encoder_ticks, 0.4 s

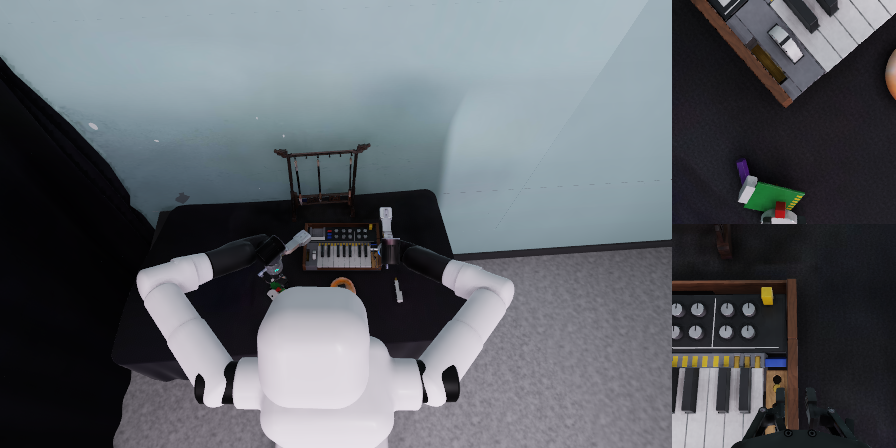R joints 79 44 -102 -92 125 17 -50, 544 -194 84, 55 0 -83, -2 -100 -2, 20. L joints -92 43 112 -97 -118 63 30, 406 184 79, 7 2 -100, -66 -75 -6, 25. Camera -148 -30 1257, 57 1 -82, -1 -100 -1
2952,2550,892,1004,3467,2239,1483,20,1000,2534,3320,949,700,2766,2394,25

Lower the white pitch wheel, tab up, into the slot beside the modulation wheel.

2952,2550,892,1004,3467,2239,1483,19,960,2519,3381,946,665,2749,2408,24
